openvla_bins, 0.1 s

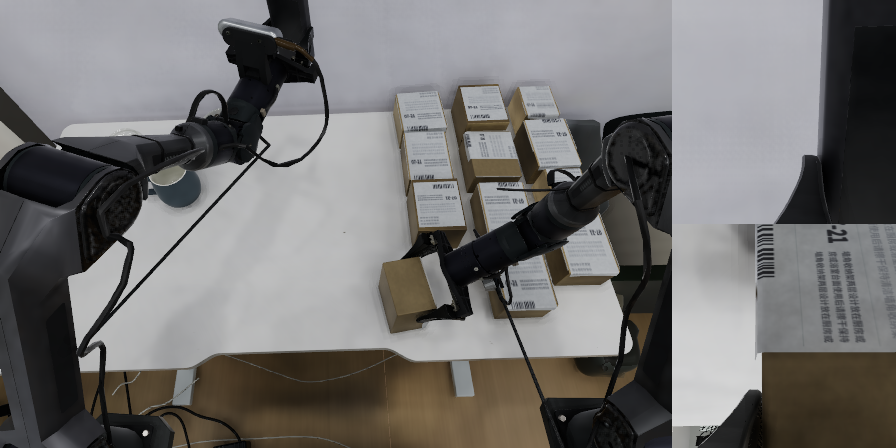R 137 111 705, -67 46 57, 18 86 -48, 99. L -74 -306 656, 34 -86 38, 94 29 -18, 62. Camera 770, -3 -48 -88

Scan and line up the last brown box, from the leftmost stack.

128 129 129 128 128 128 255 128 128 128 128 128 128 114
